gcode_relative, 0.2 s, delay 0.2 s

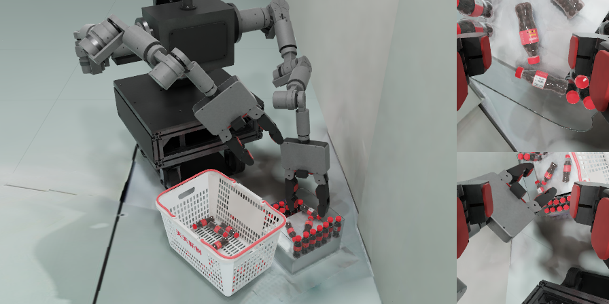R 580 6 405, 13 57 -81, -24 -77 -59, 106. L 614 202 80, 20 2 -98, -86 -47 -19, 106. Camera 1719 -737 1317, -73 39 -56, 47 88 0

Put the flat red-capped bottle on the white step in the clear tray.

T1 G91 G1 X0.0 Y0.0 Z0.0 A0.0 B0.0 C0.0 S105.8
T2 G91 G1 X-6.4 Y-4.7 Z10.9 A-3.0 B1.5 C3.8 S106.0
